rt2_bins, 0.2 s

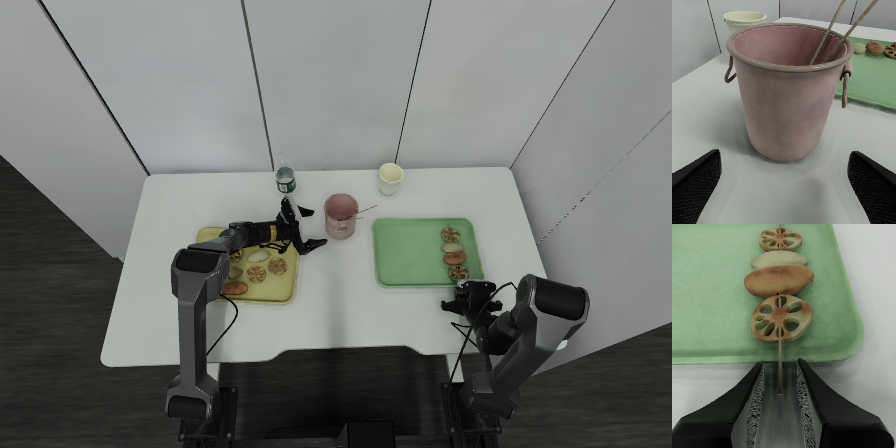R 282 -340 15, 77 0 -64, -1 -100 -1, 24. L 469 60 50, 32 -86 -41, -94 -35 1, 98. Camera -96 30 1034, 50 -2 -86, -2 -100 2

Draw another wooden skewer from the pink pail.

0 128 128 127 128 128 128 189 128 128 128 128 128 128 0
